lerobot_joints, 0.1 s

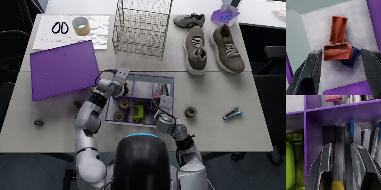R joints -31 -17 17 -23 94 48 -86, 297 -70 34, 63 6 -77, -15 -97 -20, 18. L joints -78 31 -42 40 -70 69 16, 400 99 31, 43 -13 -89, -35 -94 -4, 42. Camera -2 7 851, 41 -1 -91, 1 -100 1
{"right_j1.pos": -31.1, "right_j2.pos": -16.6, "right_j3.pos": 17.4, "right_j4.pos": -22.6, "right_j5.pos": 93.6, "right_j6.pos": 47.7, "right_j7.pos": -85.8, "right_grip.pos": 23, "left_j1.pos": -77.8, "left_j2.pos": 30.9, "left_j3.pos": -41.9, "left_j4.pos": 39.8, "left_j5.pos": -70.5, "left_j6.pos": 68.7, "left_j7.pos": 15.5, "left_grip.pos": 52}

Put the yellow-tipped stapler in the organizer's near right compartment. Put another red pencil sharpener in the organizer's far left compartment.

{"right_j1.pos": -30.8, "right_j2.pos": -15.8, "right_j3.pos": 18.5, "right_j4.pos": -22.4, "right_j5.pos": 93.4, "right_j6.pos": 47.7, "right_j7.pos": -85.9, "right_grip.pos": 22, "left_j1.pos": -77.8, "left_j2.pos": 30.6, "left_j3.pos": -42.6, "left_j4.pos": 39.5, "left_j5.pos": -69.6, "left_j6.pos": 68.1, "left_j7.pos": 15.8, "left_grip.pos": 51}
